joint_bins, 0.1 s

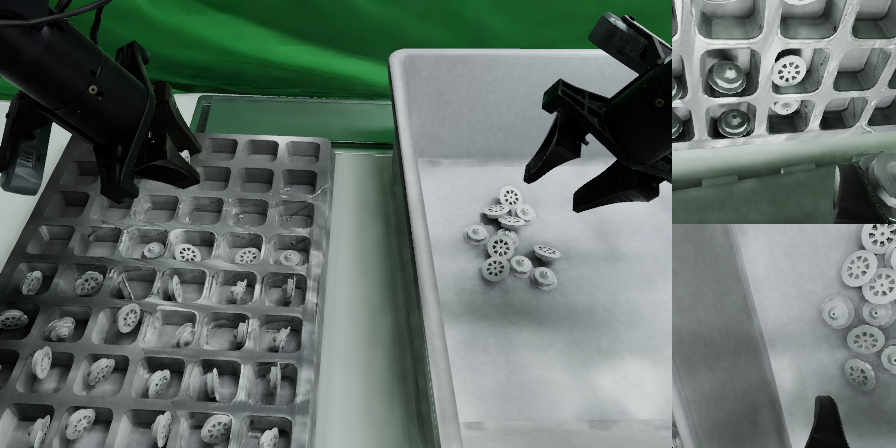R joints 7 108 -89 27 62 12, 418 -164 132, 18 41 -90, -21 -87 -44, 48. L joints -6 106 -86 -29 58 -86, 422 174 144, 24 -44 -86, 97 11 22, 26. Camera 29 33 509, 66 1 -75, 2 -100 1

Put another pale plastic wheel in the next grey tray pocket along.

130 129 127 121 128 137 122 130 129 126 134 130 122 11
